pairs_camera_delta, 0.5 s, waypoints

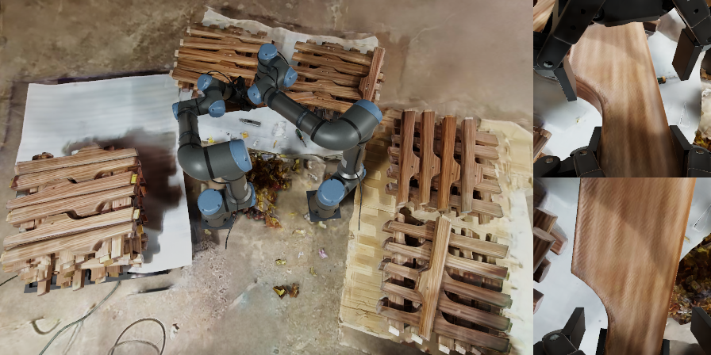R -25 -407 1552, -10 39 92, 41 85 -32, 87. L -67 -384 1565, 69 11 72, 23 91 -36, 57. Camera 1612, 0 -36 -93

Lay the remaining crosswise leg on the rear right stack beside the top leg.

R: position x=-8 y=+16 z=+31 rotation rx=-0.9 ry=-2.8 rz=+1.3 grip=+1 | L: position x=-1 y=+0 z=+0 rotation rx=+0.1 ry=+0.0 rz=+0.0 grip=-40
